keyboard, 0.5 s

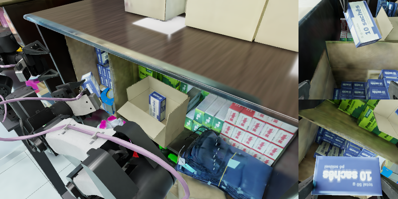R -197 363 470, 43 6 90, 38 89 -24, 62. L -366 351 624, 95 -3 -32, 4 100 0, 88. Camera 611, -1 65 76, 100 1 0

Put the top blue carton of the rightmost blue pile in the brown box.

R> d66 r10 s30 k14 e4 l19 x4 L> r1
